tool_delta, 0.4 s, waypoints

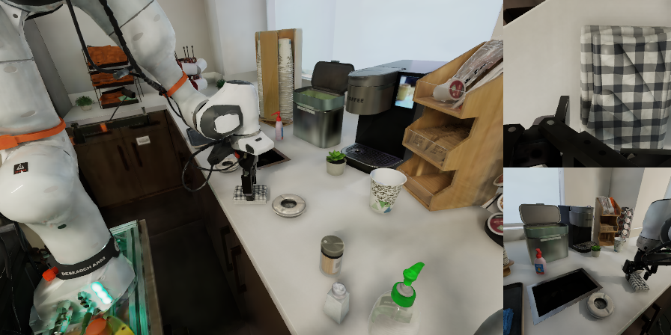R -40 459 649, 0 100 0, 11 0 99, 88. Camera 484, -4 49 87, 100 9 0

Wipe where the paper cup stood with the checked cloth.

R501500499500500500500
